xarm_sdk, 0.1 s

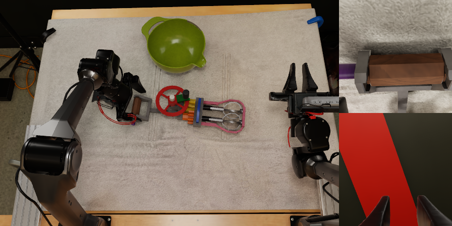R 374 -254 227, 96 -2 27, -2 -100 0, 22. L 361 173 47, -4 -47 -88, 99 -10 1, 90. Camera -33 17 968, 37 6 -93, 0 -100 -7
right.set_servo_cartesian([374.2, -253.7, 227.1, 0.4, -74.6, 178.4])
right.set_gripper_position(189)
left.set_servo_cartesian([361.2, 172.8, 47.2, 179.3, 28.2, 83.9])
left.set_gripper_position(766)

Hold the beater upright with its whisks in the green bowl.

right.set_servo_cartesian([374.3, -253.7, 227.2, 0.4, -74.6, 178.2])
right.set_gripper_position(179)
left.set_servo_cartesian([363.4, 165.7, 33.5, 179.9, 27.7, 82.6])
left.set_gripper_position(767)
